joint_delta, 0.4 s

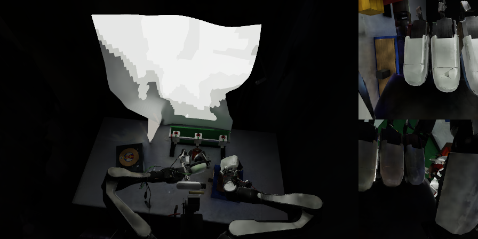R joints -23 -37 14 -82 -68 13, 305 -246 172, 2 13 -99, -100 9 -1, 21, tips 44 96 68, 47 48 74, 26 76 7, 41 75 -7, 54 72 -21. L joints 35 -81 61 20 -22 149, 454 -74 138, 69 -10 -72, -14 -99 0, 52, tips 45 -109 69, 44 -31 73, 25 -71 7, 30 -78 -17, 50 -69 -22. Camera -93 22 1288, 56 0 -83, -2 -100 -2

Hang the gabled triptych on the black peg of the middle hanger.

R500500500500500500506i500501500 L489491529550504445456t500500500r500500500
